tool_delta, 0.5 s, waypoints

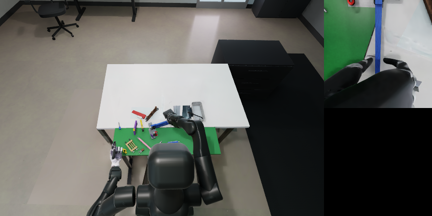R 45 1161 663, 1 100 1, -36 -1 93, 20, tips 2 92 166, 2 133 185, -10 96 122, -27 101 119, -48 106 117. L -322 1079 432, 10 -70 71, -32 65 69, 20, tips -4 104 163, -3 145 171, 7 110 114, 24 113 115, 42 111 114. Camera 1249, 1 83 56, 100 -1 0

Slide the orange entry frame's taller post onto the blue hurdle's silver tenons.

R347380507493530538510t500499500i500502500 L500500500500500500505t500500500i500500500
